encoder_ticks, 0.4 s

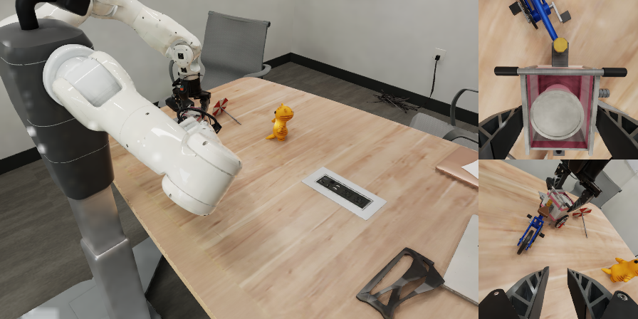R joints -67 -12 26 -133 18 17 -3, 341 -84 129, 57 61 -55, 80 -29 52, 22. L joints -18 -69 54 -77 -15 -18 -48, 481 157 85, 2 1 -100, -47 88 0, 70. Camera -241 -856 752, 56 59 -58, 72 -69 0
1281,1907,2343,532,2249,2245,2018,22,1845,1259,2661,1167,1877,1840,1504,70

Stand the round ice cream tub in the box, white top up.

1281,1907,2343,532,2249,2245,2018,24,1848,1239,2651,1180,1876,1827,1494,28
